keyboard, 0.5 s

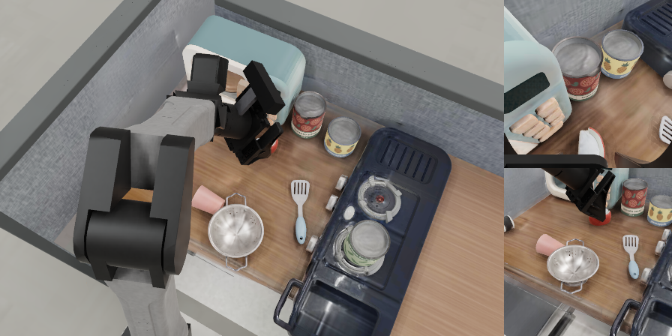R 13 723 394, 68 68 27, 40 -3 -92, 60. Camera 757, 0 91 42, 100 0 0

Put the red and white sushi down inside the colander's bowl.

> d3 f5 w2
